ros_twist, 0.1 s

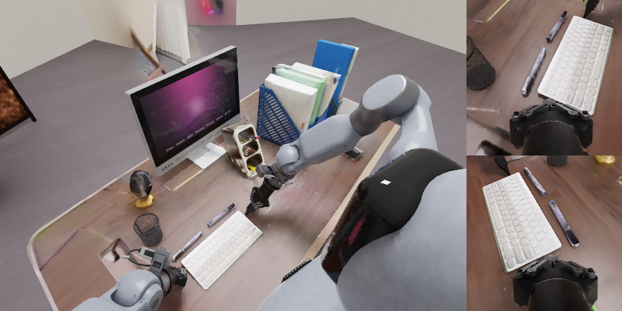R 460 -162 13, 11 51 -85, 98 -22 0, 0. L 395 132 13, 32 -42 -85, -80 -60 0, 0. Camera 31 179 879, 59 -39 -71, -54 -84 0

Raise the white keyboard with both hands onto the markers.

right_twist: {linear: {x: -0.003, y: 0.021, z: 0.002}, angular: {x: 0.00, y: 0.00, z: 0.00}}
right_gripper: {position: 0.000}
left_twist: {linear: {x: 0.002, y: -0.019, z: 0.004}, angular: {x: 0.00, y: 0.00, z: 0.00}}
left_gripper: {position: 0.000}
